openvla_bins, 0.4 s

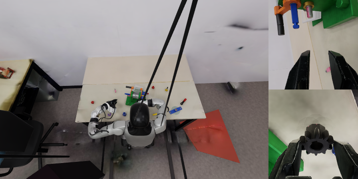R -2 208 1111, -22 35 91, -55 72 -41, 39. L -162 105 1069, 64 -33 69, -20 80 56, 22. Camera 1119, -1 -49 -87

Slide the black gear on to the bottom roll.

162 138 102 87 108 165 0 128 128 128 128 128 128 67
